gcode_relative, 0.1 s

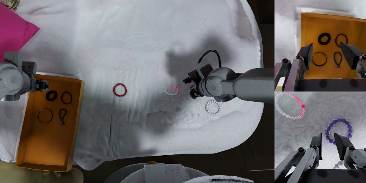R 438 -171 28, 19 10 -98, 47 -88 0, 26. L 421 426 153, 26 0 -97, 0 -100 0, 55. Camera 100 64 1099, 31 0 -95, 0 -100 0

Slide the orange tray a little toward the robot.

T1 G91 G1 X-2.0 Y-3.4 Z20.3 A-0.1 B0.1 C-0.3 S26.7
T2 G91 G1 X0.0 Y0.0 Z0.0 A0.0 B0.0 C0.0 S56.0
